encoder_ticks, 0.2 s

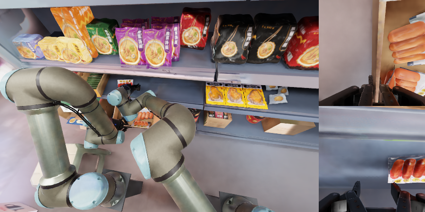R joints 136 -27 62 -170 -125 30, 649 352 59, 81 3 -58, -4 100 0, 60. L joints 100 -43 142 -203 -123 102, 389 362 -118, 29 -50 -82, 94 0 34, 7. Camera 71 0 761, 51 16 -85, 17 -98 -9
3599,1737,2753,115,626,2395,60,3186,1557,3668,-259,648,3213,7

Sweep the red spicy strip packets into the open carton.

3616,1823,2580,213,614,2411,59,3186,1557,3668,-259,648,3213,0
